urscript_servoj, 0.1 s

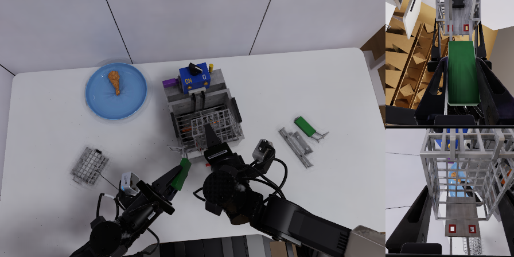R joints 59 98 -79 12 -45 97, 315 -41 241, 90 15 -40, -33 -34 -88, 62. L joints -56 84 -22 -67 6 -114, 237 40 241, 65 -76 3, 33 32 89, 28. Camera 168 20 837, 27 -3 -96, -10 -100 0
servoj([1.0331, 1.7114, -1.3715, 0.2059, -0.7886, 1.6961]) # right
rq_move(85) # right
servoj([-0.9797, 1.4678, -0.3764, -1.1726, 0.0993, -1.9904]) # left
rq_move(179) # left

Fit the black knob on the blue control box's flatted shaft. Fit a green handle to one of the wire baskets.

rq_move(197) # right
servoj([-1.0110, 1.4951, -0.3963, -1.1930, 0.1303, -2.0082]) # left
rq_move(255) # left
